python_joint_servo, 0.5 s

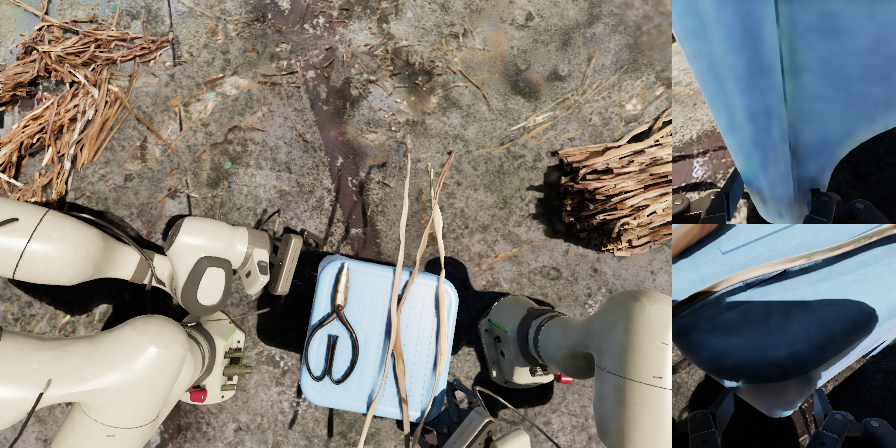R joints 80 -86 89 -175 64 120 48, -90 -103 163, 41 40 -82, 70 -72 0, 70. L joints -120 -60 132 -174 31 188 98, 167 84 53, -23 -80 -56, -94 34 -9, 54. Camera 211 82 861, 7 -3 -100, -4 -100 3
right.servo_j([1.402, -1.494, 1.554, -3.051, 1.120, 2.087, 0.831])
right.gripper.move(0.070)
left.servo_j([-2.098, -1.054, 2.299, -3.033, 0.550, 3.278, 1.712])
left.gripper.move(0.054)

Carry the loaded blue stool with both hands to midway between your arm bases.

right.servo_j([1.399, -1.497, 1.557, -3.059, 1.113, 2.087, 0.835])
right.gripper.move(0.071)
left.servo_j([-2.098, -1.055, 2.302, -3.034, 0.556, 3.280, 1.717])
left.gripper.move(0.044)
